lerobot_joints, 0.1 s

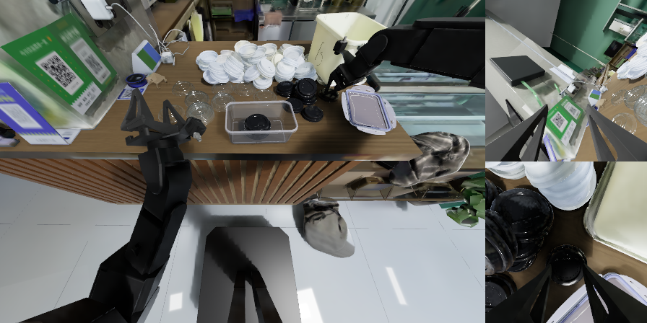R joints -89 45 103 -67 -93 6 56, 708 -310 29, 32 16 -93, 47 -88 1, 50. L joints -5 -14 -17 130 -69 9 -35, 471 214 157, 85 23 46, 52 -38 -77, 60. Torso joints 15. Base. Camera 219 27 338, 50 1 -87, 0 -100 -1
{"right_j1.pos": -89.3, "right_j2.pos": 45.1, "right_j3.pos": 102.9, "right_j4.pos": -67.2, "right_j5.pos": -92.7, "right_j6.pos": 6.2, "right_j7.pos": 56.2, "right_grip.pos": 50, "left_j1.pos": -4.6, "left_j2.pos": -14.5, "left_j3.pos": -16.8, "left_j4.pos": 129.9, "left_j5.pos": -68.7, "left_j6.pos": 9.2, "left_j7.pos": -34.6, "left_grip.pos": 60, "t1.pos": 15.2, "forward.pos": 0.0, "left.pos": 0.0, "turn_left.pos": 0.0}

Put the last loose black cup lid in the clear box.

{"right_j1.pos": -90.0, "right_j2.pos": 45.1, "right_j3.pos": 102.7, "right_j4.pos": -67.0, "right_j5.pos": -93.0, "right_j6.pos": 7.1, "right_j7.pos": 57.8, "right_grip.pos": 52, "left_j1.pos": -4.6, "left_j2.pos": -14.5, "left_j3.pos": -16.8, "left_j4.pos": 129.9, "left_j5.pos": -68.7, "left_j6.pos": 9.2, "left_j7.pos": -34.6, "left_grip.pos": 60, "t1.pos": 15.2, "forward.pos": 0.0, "left.pos": 0.0, "turn_left.pos": 0.0}
